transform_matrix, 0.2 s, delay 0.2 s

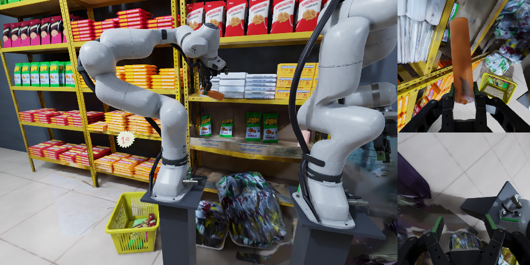R 131 -578 682, -50 -1 -87, -64 68 36, 82. L 327 233 949, 50 19 -85, -73 -43 -53, 38. Camera -731 19 1032, 93 22 -29, 23 -97 -1
right matrix: -0.586 -0.640 -0.497 0.131 -0.732 0.681 -0.013 -0.578 0.347 0.357 -0.867 0.682; gripper: 0.082
left matrix: 0.465 -0.731 0.499 0.327 -0.882 -0.431 0.191 0.233 0.075 -0.529 -0.845 0.949; gripper: 0.038

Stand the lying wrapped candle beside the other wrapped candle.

right matrix: -0.586 -0.640 -0.497 0.131 -0.732 0.681 -0.014 -0.578 0.347 0.356 -0.868 0.682
left matrix: 0.038 -0.728 0.684 0.283 -0.947 0.193 0.258 0.156 -0.320 -0.658 -0.682 0.998; gripper: 0.026
